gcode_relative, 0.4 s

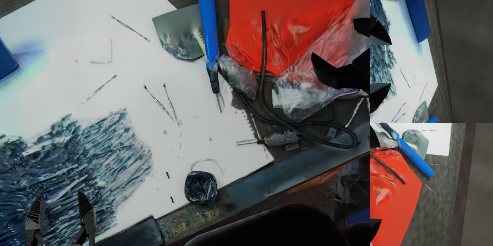R 374 -335 183, 79 21 -57, 27 -96 1, 94. L 294 206 172, 90 -23 -37, -27 -96 -4, 58. Camera 141 44 1071, 21 -9 -97, -39 -92 0

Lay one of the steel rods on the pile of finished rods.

T2 G91 G1 X42.6 Y-20.8 Z-21.1 A8.6 B11.3 C-8.0 S22.6
